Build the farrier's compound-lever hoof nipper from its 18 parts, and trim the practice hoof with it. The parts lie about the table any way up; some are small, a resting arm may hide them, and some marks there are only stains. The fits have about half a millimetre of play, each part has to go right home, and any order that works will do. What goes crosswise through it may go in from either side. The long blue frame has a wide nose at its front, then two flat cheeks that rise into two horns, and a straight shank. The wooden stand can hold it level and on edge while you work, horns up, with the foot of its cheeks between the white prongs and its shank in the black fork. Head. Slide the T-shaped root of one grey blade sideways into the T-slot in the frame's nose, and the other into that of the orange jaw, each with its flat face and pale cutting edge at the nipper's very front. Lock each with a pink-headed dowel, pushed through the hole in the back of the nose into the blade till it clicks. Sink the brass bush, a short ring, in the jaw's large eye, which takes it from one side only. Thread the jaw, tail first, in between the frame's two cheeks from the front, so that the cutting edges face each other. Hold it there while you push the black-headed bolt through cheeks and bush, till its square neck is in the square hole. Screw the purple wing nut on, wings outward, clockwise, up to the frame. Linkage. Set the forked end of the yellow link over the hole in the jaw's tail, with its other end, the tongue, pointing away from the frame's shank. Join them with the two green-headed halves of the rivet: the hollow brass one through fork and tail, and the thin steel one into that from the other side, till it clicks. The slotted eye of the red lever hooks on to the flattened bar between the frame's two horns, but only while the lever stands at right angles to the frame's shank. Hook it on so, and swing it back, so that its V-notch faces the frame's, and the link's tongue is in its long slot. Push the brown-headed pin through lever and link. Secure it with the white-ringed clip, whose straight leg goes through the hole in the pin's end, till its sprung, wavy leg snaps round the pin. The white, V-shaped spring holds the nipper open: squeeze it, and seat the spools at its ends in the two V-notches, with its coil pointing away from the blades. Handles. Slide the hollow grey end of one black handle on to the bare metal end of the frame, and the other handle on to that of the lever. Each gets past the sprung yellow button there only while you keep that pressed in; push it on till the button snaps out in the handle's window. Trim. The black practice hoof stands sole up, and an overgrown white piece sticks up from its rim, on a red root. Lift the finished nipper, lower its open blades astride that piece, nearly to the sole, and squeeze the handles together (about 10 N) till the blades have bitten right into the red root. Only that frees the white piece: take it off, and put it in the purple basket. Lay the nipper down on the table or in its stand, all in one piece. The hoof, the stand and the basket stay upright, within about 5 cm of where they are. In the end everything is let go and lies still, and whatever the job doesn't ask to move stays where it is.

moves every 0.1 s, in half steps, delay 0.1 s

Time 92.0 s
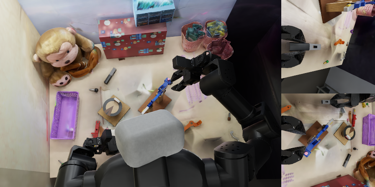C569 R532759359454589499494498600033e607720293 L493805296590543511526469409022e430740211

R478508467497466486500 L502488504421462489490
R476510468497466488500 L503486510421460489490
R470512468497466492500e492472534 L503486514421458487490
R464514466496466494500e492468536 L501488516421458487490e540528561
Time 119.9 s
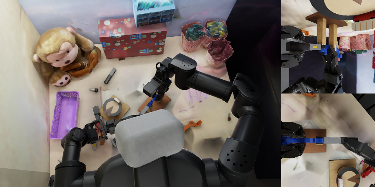C569 R514786351484597480422500562012e593705316 L496785328593499536500400498022e423746240

L494500494
L494500494
L494500494
L494502494
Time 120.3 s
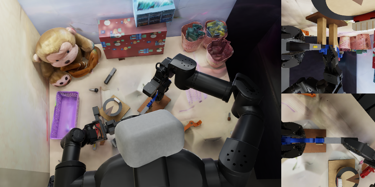C569 R513786351484597480422500562012e593705316 L496785327593499536500400497022e423746239

L494502494
R502500504 L500500500
R504500504
R504500504
R502500502
L500502502
L504502504
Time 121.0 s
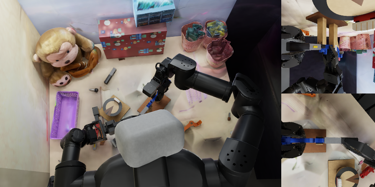C569 R513786351484596480421500562012e593705316 L496785327593499536500400498022e423746239

L504502504
L502502504
hold
hold
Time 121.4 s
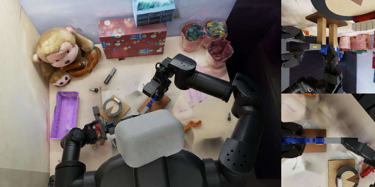C569 R513786351484597480422500562012e593705316 L496785328593499536500400498022e423746240

hold
L500502502500500500514
L500502500500500500514
L500502500500500500512
L502500498500500500506
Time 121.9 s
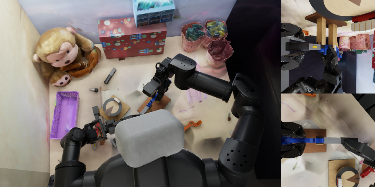C569 R513786351484597480422500562012e593705316 L496785328593499536500400498031e423746240

hold
hold
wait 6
R502500500500500500516
R500500500500500500516
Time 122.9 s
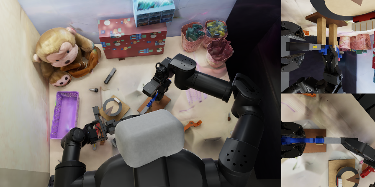C569 R513786351484597480422500562012e593705316 L496785328593499536500400498035e423746240

R500500500500500500514
R496500498500498502506
R496500498
hold
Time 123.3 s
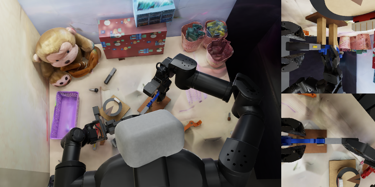C569 R514786351484597480422500562026e593705316 L496785328593499536500400498035e423746240

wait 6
R500476500
R500450500
R498436504 L471500490
R498440506 L443502478
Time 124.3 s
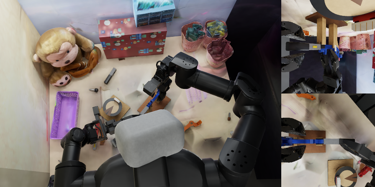C569 R514781350484596479422500562026e594703316 L495785328593498536499400498035e422745239

R500458504 L445506480
R504450502502500500515 L465498482505500508524
R506434500500502500515 L475488482511500513524
R506420502502502500512 L471486480513500515519
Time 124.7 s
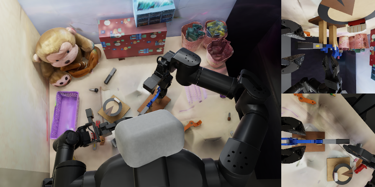C569 R514771350484596479422500562033e596700317 L487784324593500536502400495046e417743236

R504444504502500500505 L481492487509500509507
R518458497499508512500 L485498487515500515500
R537458490496520524500 L485500483525500522500
R549470491496528526500 L483500479528500526500
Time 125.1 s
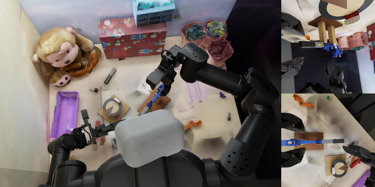C569 R516760350477595479425496566041e601696315 L483783322593506537512402484059e414741229

R545486487496530524500 L485500477529500524500
R545502483495532520500 L485500477529498524500
R545506485497534516500 L487502477529498524500
R545512483497536512500 L487504477529498524500
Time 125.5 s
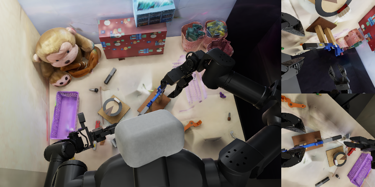C569 R525757348457589485444487581041e617694301 L480783319590514541530412464059e412736219

R545514481497536510500 L487504477529496522500
R545518479498536506500 L487504477529496522500
R547520479498536502500 L489506477529496522500
R546522477496536498500 L489504479529496522500
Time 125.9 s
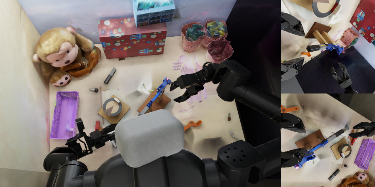C569 R534760346449586497469485594041e627690289 L477784315586520548546428447059e412732209

R545522479496538496500 L489506477527496522500
R541522479498536494500 L489506477529494520500
R542524477499534492500 L489508477529494520500
R540526475497534488500 L488512475527494522500
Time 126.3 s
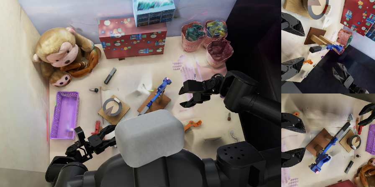C569 R544765343452587510496487599041e632684280 L474784312580521555558450435059e415728200

R542526477495534486500 L487512477527494522500
R537526478495532486500 L485512477527492522500
R539526480495534486500 L486516475525492522500
R535528478493532486500 L484518473525494524500
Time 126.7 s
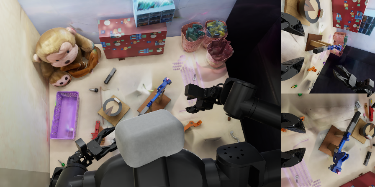C569 R553771338465592518521489597041e633683278 L471785309574522564567476430059e421725194

R533528478493530484500 L482518475524494526500
R533528478491530483500 L478520475520492527500
R533530480489530483500 L474522474518492529500
R533532484487530483500 L472524472510496533500
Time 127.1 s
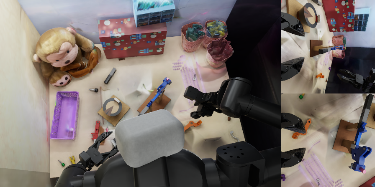C569 R561778333482597518542491590041e631687282 L467788304566523571573502431059e426723189

R531532484485530485500 L468526472502496536500
R531534484483530487500 L469522476494498534500e486458473
R531536482481530485500 L471522478484502531500e479456477
R529538480479530485500 L479518481476506529500
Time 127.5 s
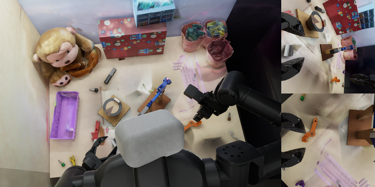C569 R568784329496599509560495580041e627694287 L461794299557539572572519433059e426717185

R527540478479530487500 L481512487474506526500
R523544483481526487500 L487508491475508520500
R517546489485518491500 L490506495479508515500
R509540491486514493500e482504523 L494504500483506511500
